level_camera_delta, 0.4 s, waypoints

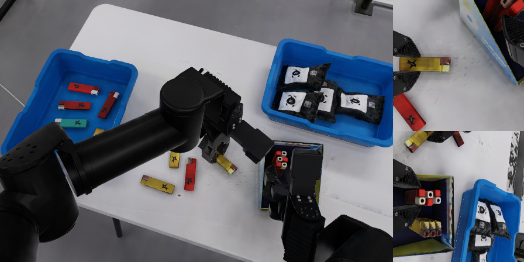R 187 804 289, 5 70 71, 100 1 -8, 30. L 47 851 354, 4 100 -5, -69 -1 -73, 23. Camera 874, 0 90 44, 100 0 0

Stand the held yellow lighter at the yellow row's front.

R500463474508483500501 L510453485495494475489
